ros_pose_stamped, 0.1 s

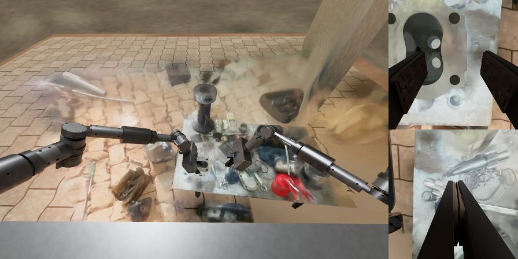R 528 -179 141, 0 40 -91, 100 -7 -3, 0. L 529 -12 106, -2 -34 -94, -100 5 0, 54. Base. Camera 85 2 919, 67 1 -74, 1 -100 0
right_pose: {position: {x: 0.5282, y: -0.1787, z: 0.1412}, orientation: {x: -0.718, y: -0.665, z: -0.140, w: 0.152}}
right_gripper: {position: 0.0000}
left_pose: {position: {x: 0.5290, y: -0.0116, z: 0.1065}, orientation: {x: 0.677, y: -0.715, z: 0.118, w: 0.125}}
left_gripper: {position: 0.0536}
base: {forward: 0.0000, left: 0.0000, turn_left: 0.000}

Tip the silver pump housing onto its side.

right_pose: {position: {x: 0.5282, y: -0.1785, z: 0.1412}, orientation: {x: -0.717, y: -0.665, z: -0.141, w: 0.152}}
left_pose: {position: {x: 0.5278, y: -0.0142, z: 0.0988}, orientation: {x: 0.678, y: -0.715, z: 0.119, w: 0.125}}
left_gripper: {position: 0.0540}
